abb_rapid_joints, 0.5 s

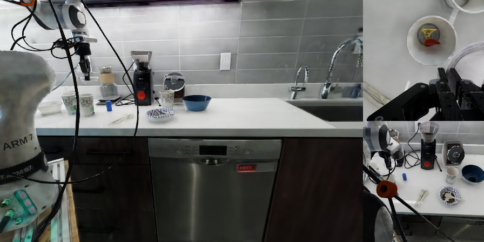R joints 96 9 -34 -110 6 117 79, 526 -259 203, 0 1 -100, 95 -32 0, 11. Camera -554 -136 301, 78 -52 -34, -56 -83 -2
MoveAbsJ [96.2,8.6,-34.3,-109.9,6.3,116.6,78.8], vmax, fine, tool0;
g_MoveTo 10.6;

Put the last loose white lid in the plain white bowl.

MoveAbsJ [101.4,7.3,-30.6,-107.9,4.1,115.4,90.1], vmax, fine, tool0;
g_MoveTo 0.0;
